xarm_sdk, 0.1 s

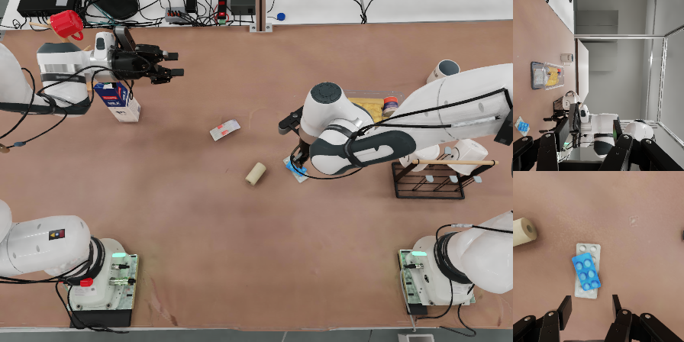R 315 -135 88, -5 0 -100, 63 -77 -3, 55. L 503 248 343, 2 -100 0, 0 0 100, 61. Camera -85 18 1038, 36 1 -93, 0 -100 -2
right.set_servo_cartesian([314.6, -134.8, 87.8, -178.2, 2.2, 39.4])
right.set_gripper_position(528)
left.set_servo_cartesian([502.7, 248.0, 342.8, 89.9, 0.1, 0.9])
left.set_gripper_position(581)

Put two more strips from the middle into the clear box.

right.set_servo_cartesian([312.4, -124.4, 87.9, -179.9, 0.3, 39.3])
right.set_gripper_position(526)
left.set_servo_cartesian([502.9, 248.0, 342.9, 90.0, 0.1, 0.9])
left.set_gripper_position(577)
